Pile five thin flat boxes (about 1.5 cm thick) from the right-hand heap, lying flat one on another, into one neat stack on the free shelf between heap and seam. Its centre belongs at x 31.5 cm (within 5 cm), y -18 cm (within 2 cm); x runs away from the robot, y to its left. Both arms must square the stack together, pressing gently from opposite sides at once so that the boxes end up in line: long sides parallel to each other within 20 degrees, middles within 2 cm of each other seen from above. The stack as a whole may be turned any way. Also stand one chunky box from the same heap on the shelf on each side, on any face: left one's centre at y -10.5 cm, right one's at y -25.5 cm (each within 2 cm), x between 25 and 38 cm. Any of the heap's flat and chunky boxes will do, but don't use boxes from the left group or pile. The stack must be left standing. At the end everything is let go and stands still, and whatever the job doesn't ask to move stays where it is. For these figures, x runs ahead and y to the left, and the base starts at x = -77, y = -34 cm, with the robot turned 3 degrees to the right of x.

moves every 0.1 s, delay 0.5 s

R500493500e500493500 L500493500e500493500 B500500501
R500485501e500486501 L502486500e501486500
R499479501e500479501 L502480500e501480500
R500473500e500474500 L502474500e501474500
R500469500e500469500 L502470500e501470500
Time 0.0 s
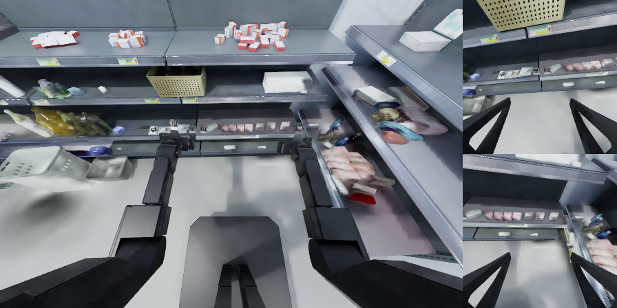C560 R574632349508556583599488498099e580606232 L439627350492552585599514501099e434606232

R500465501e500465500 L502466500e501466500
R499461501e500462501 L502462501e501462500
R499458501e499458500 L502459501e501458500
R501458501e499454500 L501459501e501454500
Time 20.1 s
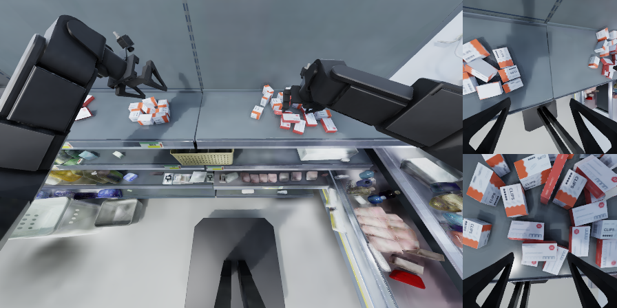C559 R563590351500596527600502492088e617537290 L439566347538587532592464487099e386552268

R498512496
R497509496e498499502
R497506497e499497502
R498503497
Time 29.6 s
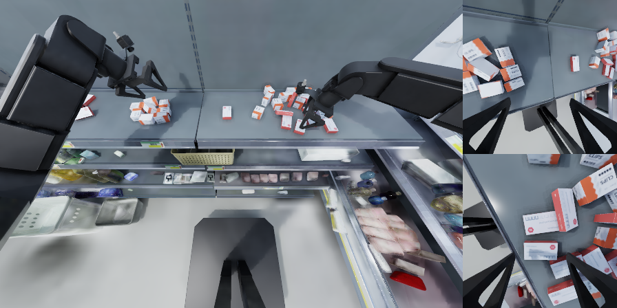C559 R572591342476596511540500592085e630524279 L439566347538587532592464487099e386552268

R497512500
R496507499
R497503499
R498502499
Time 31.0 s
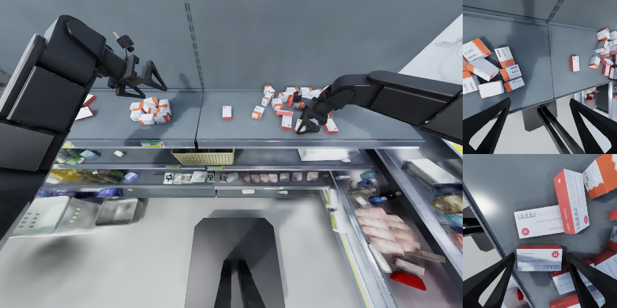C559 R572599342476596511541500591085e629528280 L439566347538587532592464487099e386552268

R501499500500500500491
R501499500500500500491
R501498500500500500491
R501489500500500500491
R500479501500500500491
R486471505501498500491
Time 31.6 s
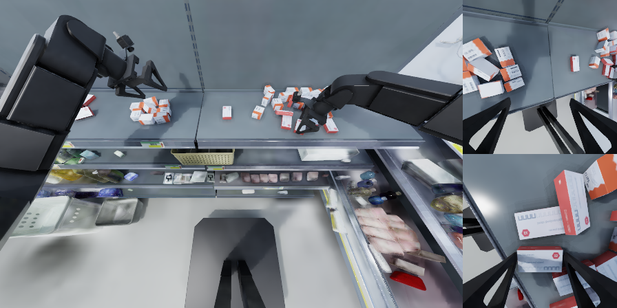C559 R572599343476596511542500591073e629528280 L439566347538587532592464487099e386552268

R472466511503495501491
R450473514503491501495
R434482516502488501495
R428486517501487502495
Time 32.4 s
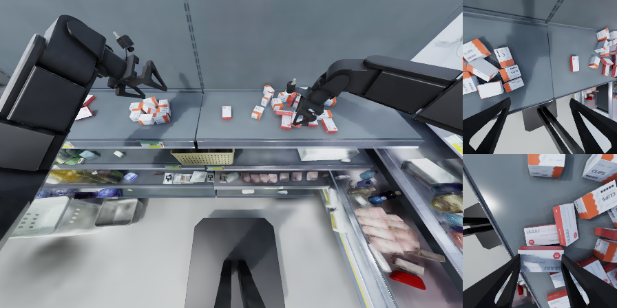C559 R557590345476597508534501594062e621525288 L439566348538587532592464487099e386552268

R443490521501492501500
R450488522502493500500
R454488521502494500500
R460494518501495500500
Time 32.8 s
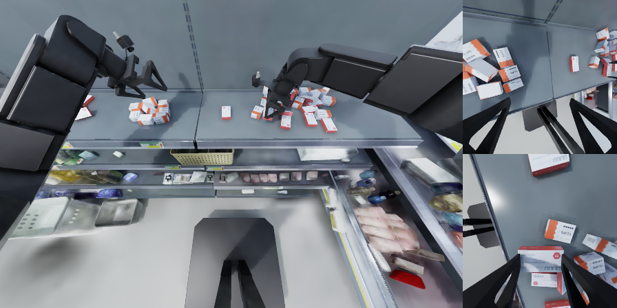C559 R530588351475597503517501599062e602526302 L439566347538587532592464487099e386552268

R465501517501496499500
R476510515
R484515512501500499500
R496518507
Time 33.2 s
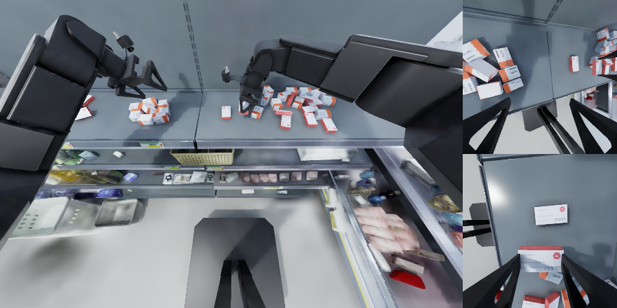C559 R508585357473596500503501600062e581526311 L439566347538587532592464487099e386552268

R503520505
R504517501
R501512500
R498504500
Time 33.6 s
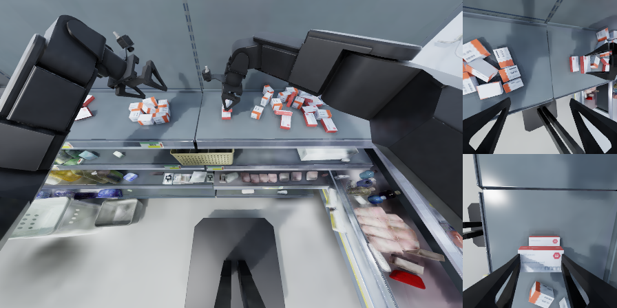C559 R495588361473596499497500600062e565526314 L439566347538587532592464487099e386552268

R498500500
hold
hold
hold
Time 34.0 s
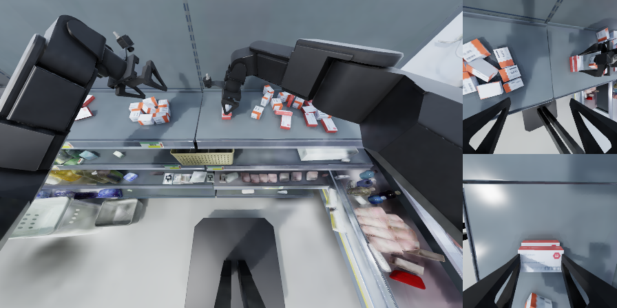C559 R496595362474597499499500600062e562528314 L439566347538587532592464487099e386552268

hold
R500499500500500500524
R499499500500500500524
R499499500500500500516
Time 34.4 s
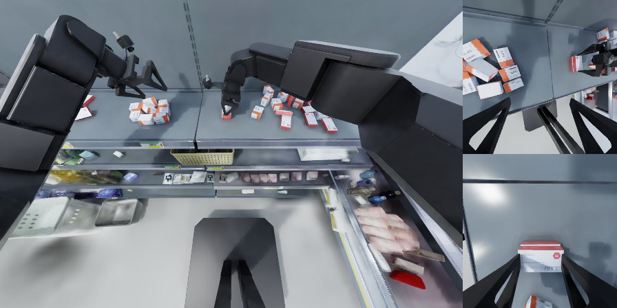C559 R496595362474596499499501600062e562528314 L439566347538587532592464487099e386552268

hold
hold
hold
hold
R502487500
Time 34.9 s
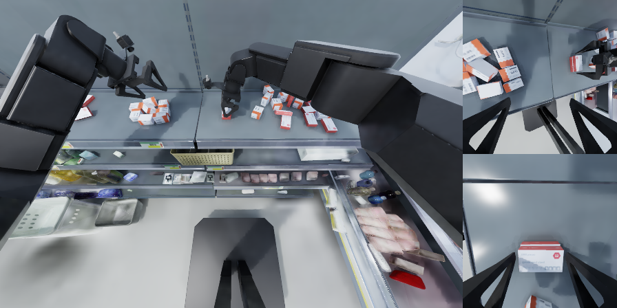C559 R496595362474597499499501600085e561528314 L439566347538587532592464487099e386552268

R503474500
R523470497501509501500
R546469497503519501500
R568482489502522501495
R568491483501523502495
R562497476499523502491
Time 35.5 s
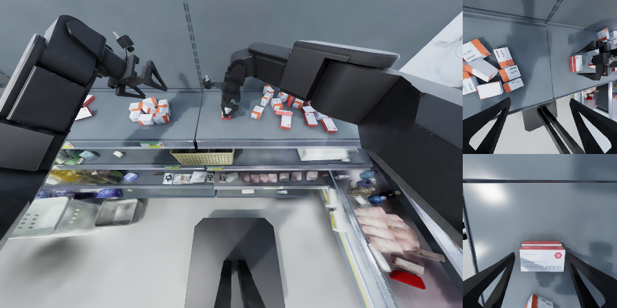C559 R496594361475597497499503600085e566528314 L439566347538587532592464487099e386552268

R560500474499523501494
R561497477500523501493
R565495480500524501500
R566496482500525501493
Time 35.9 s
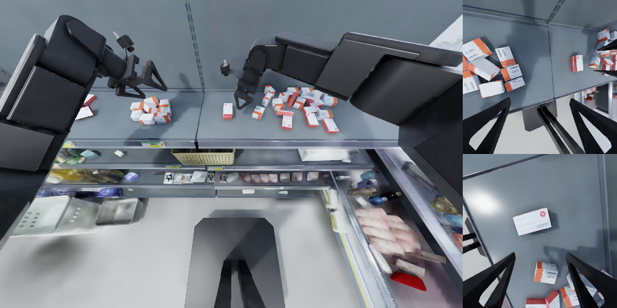C559 R519585362477597510536499593081e589526308 L439566347538587532592464487099e386552268

R566497481500525501495
R564497481500525501493
R565497481500526501500
R562497483500525500494
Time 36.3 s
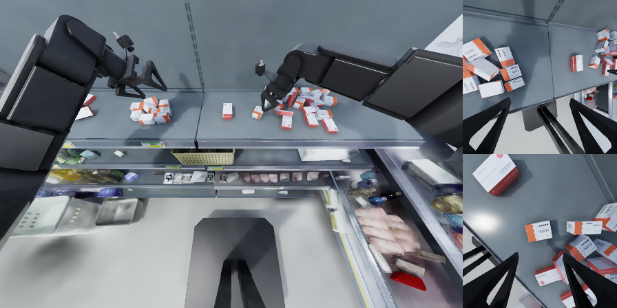C559 R546585356482597518568500573071e612528295 L439566347538587532592464487099e386552268

R559498484500523500500
R550499486500520501495
R547500487500518500500
R538505489500514500500
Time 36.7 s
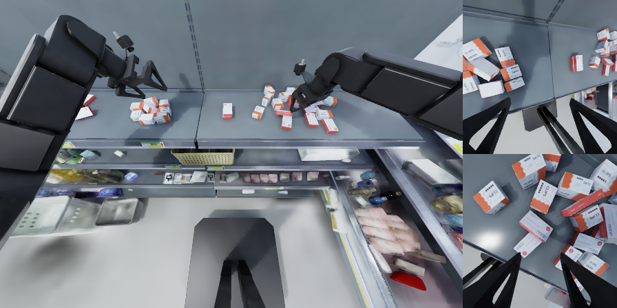C559 R573584351490597523591500541062e628527281 L439566347538587532592464487099e386552268

R531509491500511500500
R519515493499506500500
R510518495
R506512497
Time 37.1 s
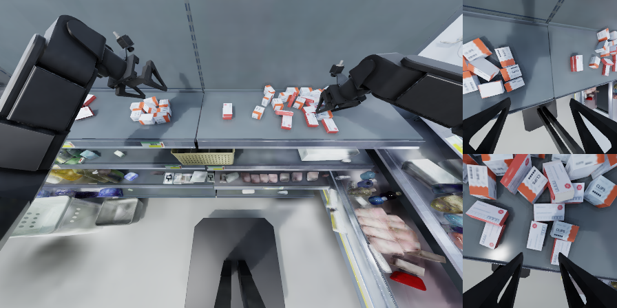C559 R595584347498597526599500510056e636526270 L439566347538587532592464487099e386552268

R504505497
R503500498
R503500498
R502500498
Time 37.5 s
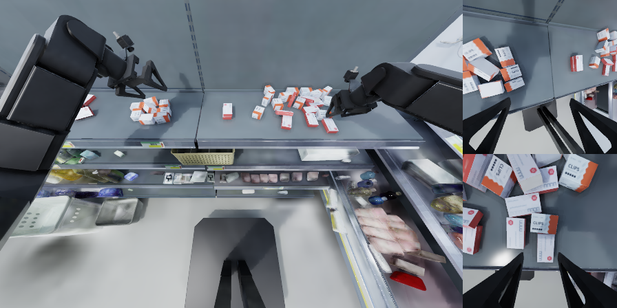C559 R602589345500596527600500502056e638526266 L439566347538587532592464487099e386552268

R502500498
R502500498
R502500498
R503500498
hold
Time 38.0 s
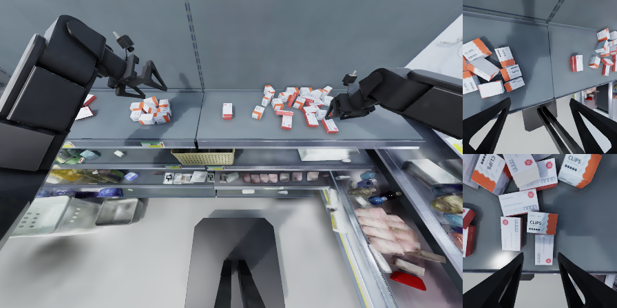C559 R602590345500597526600500501056e638527266 L439566347538587532592464487099e386552268

hold
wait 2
R500508500
R501517499500501500500
R501522498
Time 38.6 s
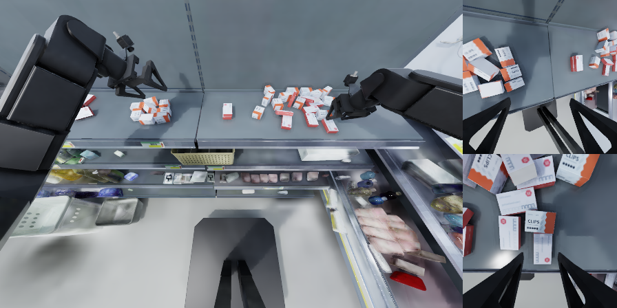C559 R603590344500597526600500501056e638527266 L439566347538587532592464487099e386552268

R500520500
R499515502
R496513502
R495508501
R496504501
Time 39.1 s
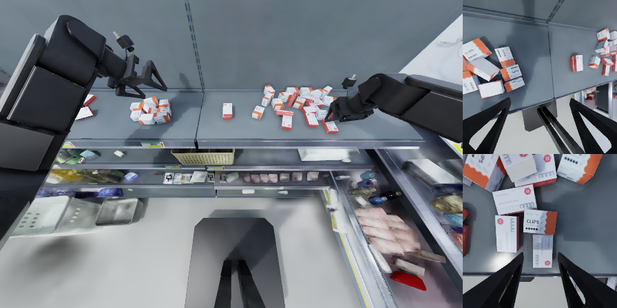C559 R604595344500596527600500500056e638528265 L439566347538587532592464487099e386552268

R496502502
R496502502
R496501502
R496501502
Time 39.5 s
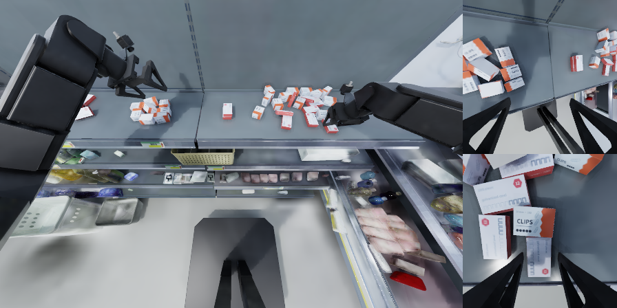C559 R605599344500596527600500499056e638530266 L439566347538587532592464487099e386552268

R496501502
R498500501
hold
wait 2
R500499501500500500495
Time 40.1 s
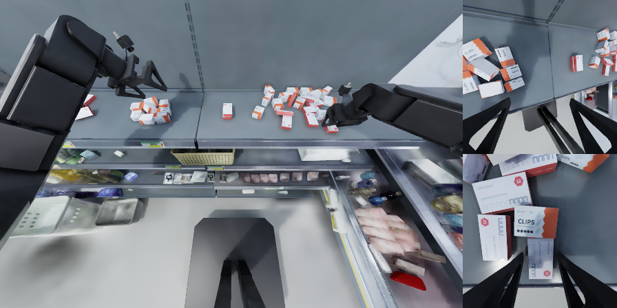C559 R604600344500596526600500499056e638530266 L439566347538587532592464487099e386552268

R500500500500500500495
R500500500500500500491
R500499500500500500491
R500498500500500500491
R500498500500500500491
R500489500500500501491
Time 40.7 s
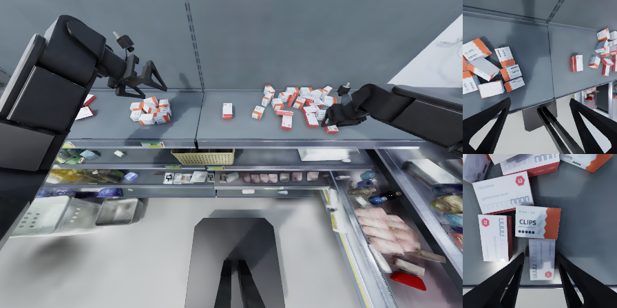C559 R604600344500597526600500499052e637531266 L439566347538587532592464487099e386552268

R500479500500500500491
R494463504502500500495
R487453506503499500495
R465462509503498500495
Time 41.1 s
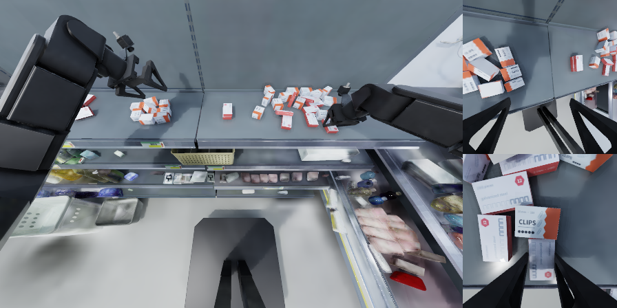C559 R604600344500597526600500499038e637530266 L439566347538587532592464487099e386552268

R447474512503499499506
R424487514502495501500
R418493513502493501500
R427495512502496500500
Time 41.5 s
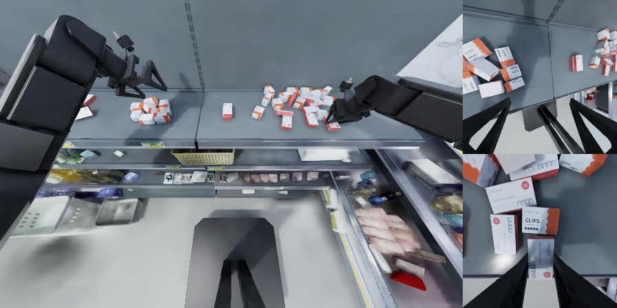C559 R601591344499597523600501499037e636529269 L439566347538587532592464487099e386552268

R430495512502497500500
R430494513502497500500
R431495514
R435495515e447491537
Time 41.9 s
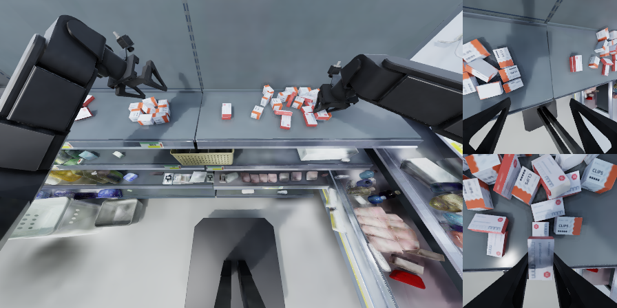C559 R579585349500597525600500498037e627529281 L439566347538587532592464487099e386552268

R436495516e444488533
R439493516
R440496516
R446497514
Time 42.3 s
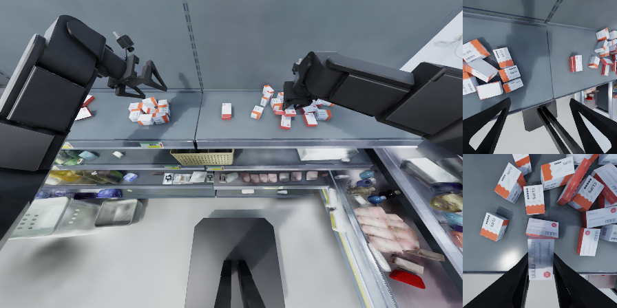C559 R550585352499597525600501501037e609531297 L439566347538587532592464487099e386552268

R451497514501500500500
R458497514
R463498513e458491507
R469502512e464493505
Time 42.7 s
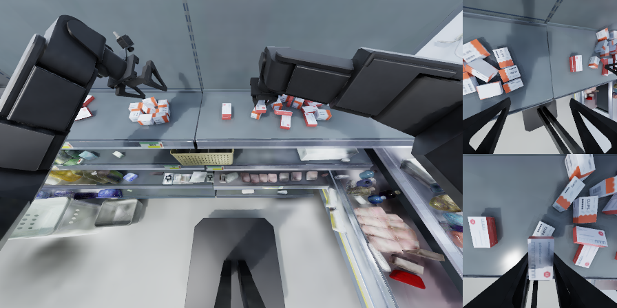C559 R524584356498597525600501502037e587530309 L439566347538587532592464487099e386552268

R474503512
R486511508
R496517505
R502519501
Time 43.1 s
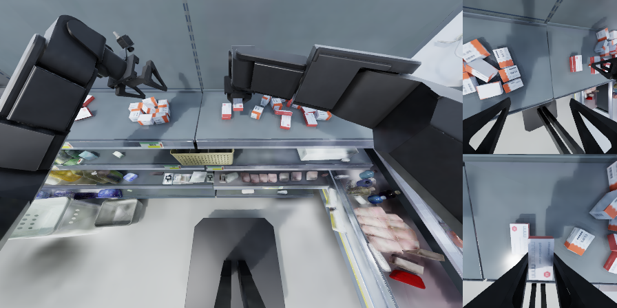C559 R504586359497597524600502502037e568530313 L439566347538587532592464487099e386552268

R504515501
R501505501
hold
hold
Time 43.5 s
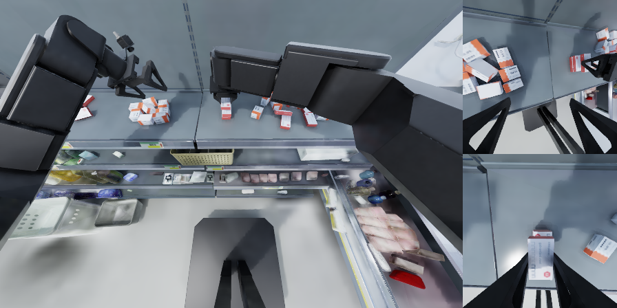C559 R496588362498597526600501503037e558530314 L439566347538587532592464487099e386552268

hold
R500500501501500500518
R500501500500500500518
R500501500500500500512
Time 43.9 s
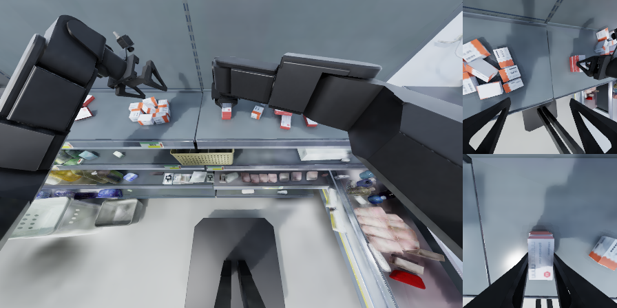C559 R497592362499597525600501502037e558532314 L439566347538587532592464487099e386552268

hold
hold
hold
hold
R501486500
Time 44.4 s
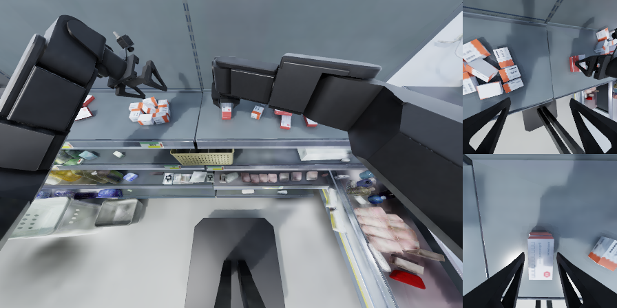C559 R497592363499597526600500502054e558533314 L439566347538587532592464487099e386552268

R502474500
R524468504501498500505
R544467506502497500505
R571482507501498499508
R577493506501498500507
R574496501500497500509
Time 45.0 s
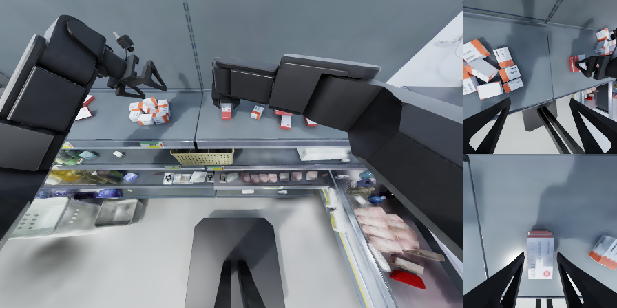C559 R497591362499597524600500501054e561531314 L439566347538587532592464487099e386552268

R570496499500496500506
R569495500500496500508
R571494501500497501506
R573495502500499501509
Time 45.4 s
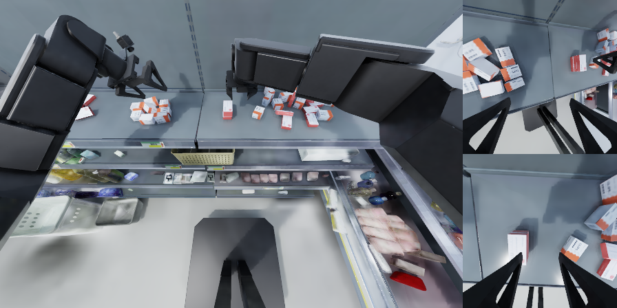C559 R518583365498597526600500506063e578526312 L439566347538587532592464487099e386552268

R573495501501499500506
R569497501500499500508
R566497501500499500505
R561498503500501500507
